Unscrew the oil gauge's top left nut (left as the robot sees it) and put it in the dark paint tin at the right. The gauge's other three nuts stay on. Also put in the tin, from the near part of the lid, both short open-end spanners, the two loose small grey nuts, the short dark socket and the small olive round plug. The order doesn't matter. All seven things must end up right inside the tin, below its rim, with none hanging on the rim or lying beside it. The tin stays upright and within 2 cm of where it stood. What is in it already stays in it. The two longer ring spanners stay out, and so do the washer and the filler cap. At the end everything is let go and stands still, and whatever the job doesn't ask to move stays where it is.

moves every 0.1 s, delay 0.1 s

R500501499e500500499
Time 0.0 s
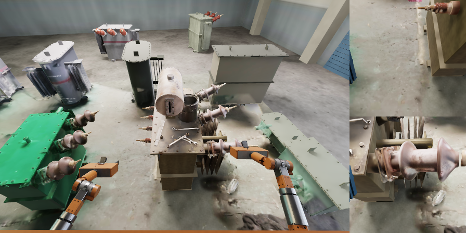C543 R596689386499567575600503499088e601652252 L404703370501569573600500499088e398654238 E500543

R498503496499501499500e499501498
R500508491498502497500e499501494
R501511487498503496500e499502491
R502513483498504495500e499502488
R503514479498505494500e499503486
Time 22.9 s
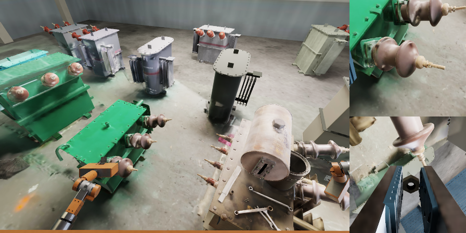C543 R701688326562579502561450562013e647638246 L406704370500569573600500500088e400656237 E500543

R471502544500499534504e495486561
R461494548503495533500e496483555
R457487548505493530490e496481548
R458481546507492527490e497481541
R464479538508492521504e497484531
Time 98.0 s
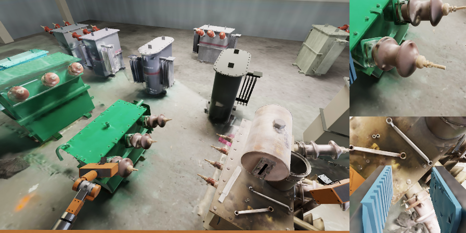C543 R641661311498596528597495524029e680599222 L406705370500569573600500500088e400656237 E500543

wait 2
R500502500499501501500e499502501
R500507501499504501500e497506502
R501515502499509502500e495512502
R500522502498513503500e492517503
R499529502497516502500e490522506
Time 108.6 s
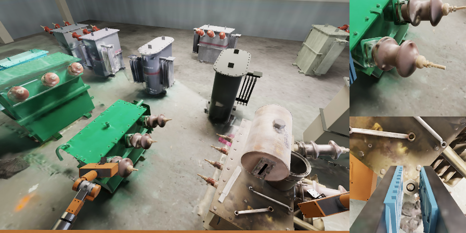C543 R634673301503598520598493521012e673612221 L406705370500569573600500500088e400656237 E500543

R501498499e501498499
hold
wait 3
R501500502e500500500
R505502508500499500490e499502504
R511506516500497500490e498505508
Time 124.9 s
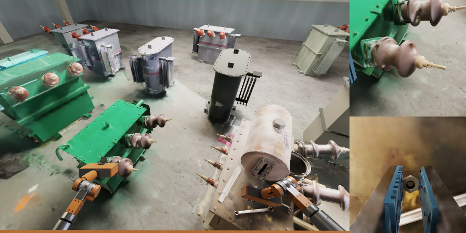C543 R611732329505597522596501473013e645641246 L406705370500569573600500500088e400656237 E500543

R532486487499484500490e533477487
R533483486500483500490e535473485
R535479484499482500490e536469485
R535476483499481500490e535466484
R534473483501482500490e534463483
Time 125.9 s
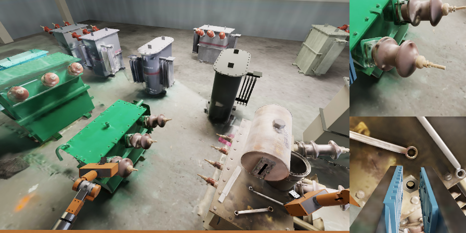C543 R640706313488597520592503539013e678606230 L406705370500569573600500500088e400656237 E500543

R519473488502487499490e515464487
R515477489502489499490e511470490
R512480491502491499490e509474492
R508486493501494499490e506482495
R505492497500497500490e503490498
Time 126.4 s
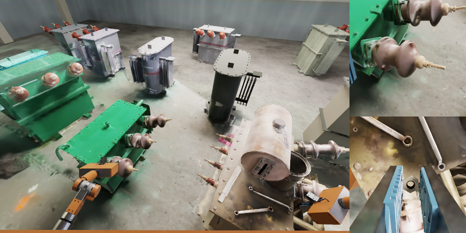C543 R647693307484596521581501558013e685590225 L406705370500569573600500500088e400656237 E500543

R502497499e501497500
hold
hold
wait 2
R504500506501499499490e499503502
R515499523503498496490e497511506
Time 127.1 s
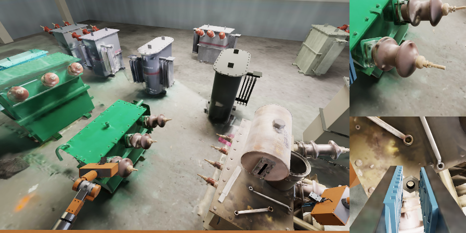C543 R648691307484596521580501560013e685589225 L406705370500569573600500500088e400656237 E500543

R528496543506497493490e494522514
R538491559507497491490e490530521
R544487567507498490490e486536529
R547485567505499491490e482538536
R544485562502500493490e478538544
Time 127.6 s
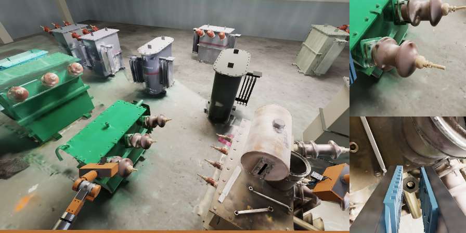C543 R671687336500596529575481564013e679603238 L406705370500569573600500500088e400656237 E500543

R535487554500500496490e475534549
R521492544498499501490e473529552
R507497534495498505490e471522553
R492501526493497508490e471516552
R481503521494495509490e473510546
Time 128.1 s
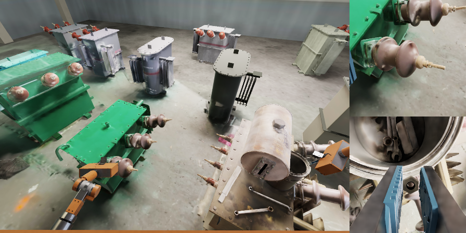C543 R682684355499597523573485567013e667617261 L406705370500569573600500500088e400656237 E500543

R475503516495495510490e477506538
R475502511496496509490e482502530
R484501507497497506490e489500518
R494500503e496500507
R498499501
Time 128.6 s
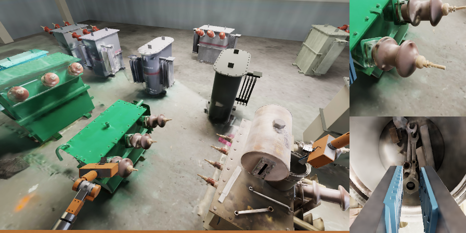C543 R673685361484598514569501573013e657620277 L405705370500569573600500500088e400656237 E500543

hold
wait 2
R500504501
R500507501
R499510501501500499490
R499512501
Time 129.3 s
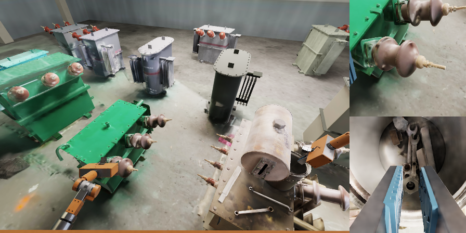C543 R673687361484598514569501573013e657620278 L406705370500569573600500500088e400656237 E500543

R499513499499500499490
R499513500497500498490
R499513500497500497490
R499512500497500497490
R500513499497500497490
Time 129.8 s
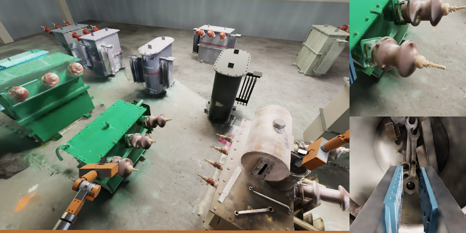C543 R672694361488599511569500573013e654621279 L406705370500569573600500500088e400656237 E500543

R500512500497500497490
R499512500497500497490
R499512501498500498490
R499513500498500498490
R499513500497500497490
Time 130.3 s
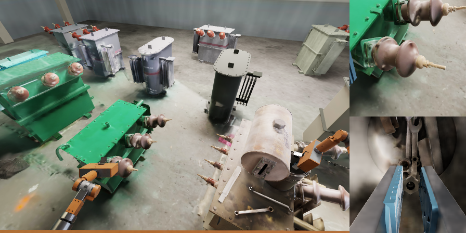C543 R673701361493600506569500573012e652622283 L406705370500569573600500500088e400656237 E500543

R499513500497500497490
R499512500498500498490
R499512500498500498490
R499512501
R498510501499500499490
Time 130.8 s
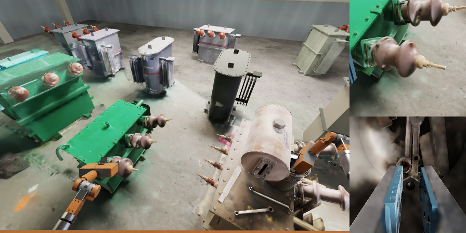C543 R672708361498600502569500573012e648622286 L406705370500569573600500500088e400656237 E500543

R499508500498500499490
R499504501499500499516
R499501501500500500516
R500501500500500500510
hold
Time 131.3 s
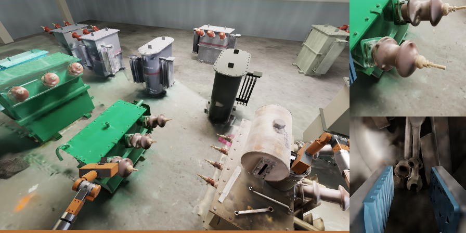C543 R672710361499600500569501572027e647621289 L406705370500569573600500500088e400656237 E500543

hold
hold
R499497500501500501500
R499494500502500502500
R499491501503500503500
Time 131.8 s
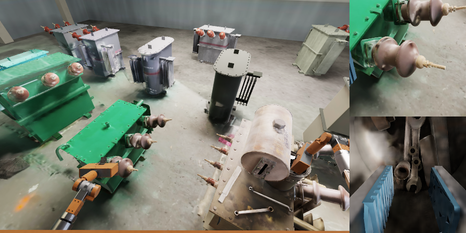C543 R672710362498600501569500573028e647622288 L406705370500569573600500500088e400656237 E500543

R499489501503500504500
R500489501503500503500
R500488501503500503500
R500488500503500503500
R501488500503500502500
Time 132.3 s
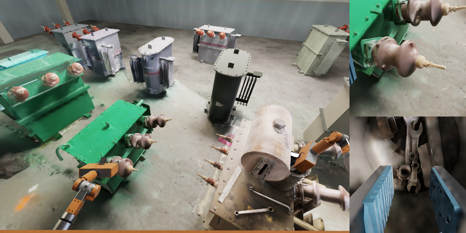C543 R671703363492599507569500573028e650622284 L406705370500569573600500500088e400656237 E500543

R500488500502500502505
R501488500502500503505
R501488500503500503514
R501489499503500503512
R501489499502500502511
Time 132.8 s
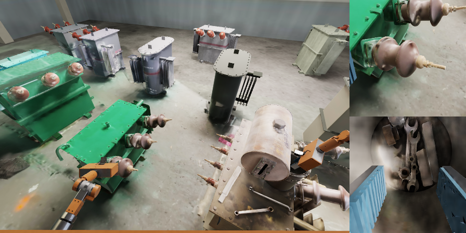C543 R671697363487598512569500573042e653622280 L406705370500569573600500500088e400656237 E500543

R501488500502500502506
R501488500
R502488499
R501490499
R501492500
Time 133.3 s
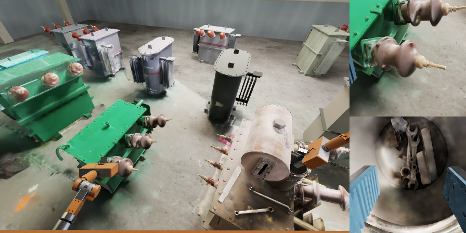C543 R671691362484598514568501573050e655621278 L406705370500569573600500500088e400656237 E500543

R501496500
hold
hold
hold
R506486492501501501500e507498491
R517455475503501504500e523492473
